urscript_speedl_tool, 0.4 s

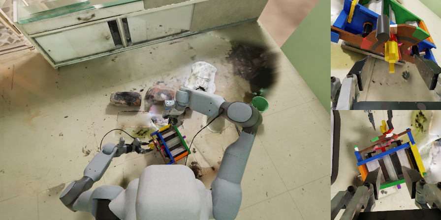R 46 1140 392, -23 94 -25, -17 21 96, 35. L -89 1353 299, 88 43 17, 40 -51 -77, 67. Camera 1509, 2 91 41, 100 -2 0

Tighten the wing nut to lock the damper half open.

speedl(in_tool([-0.001, 0.000, 0.000, 0.00, 0.00, 0.00]), a=5) # right
rq_move(162) # right
speedl(in_tool([-0.001, -0.004, 0.006, -0.05, 0.03, -0.05]), a=5) # left
rq_move(179) # left
